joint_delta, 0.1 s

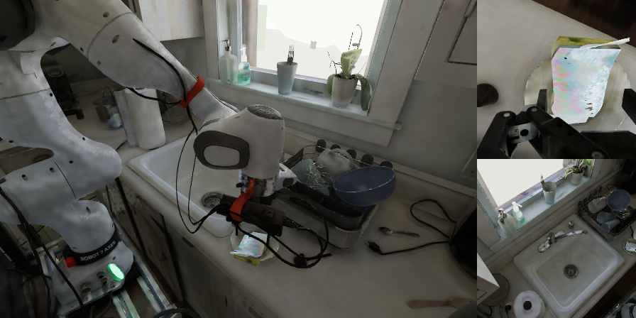R joints -85 -9 40 -145 4 136 -74, 303 -317 82, -6 -1 -100, -45 89 2, 80. Camera 2 -584 589, 57 61 -55, 72 -69 -1

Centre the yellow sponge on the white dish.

R493533505496479526517499
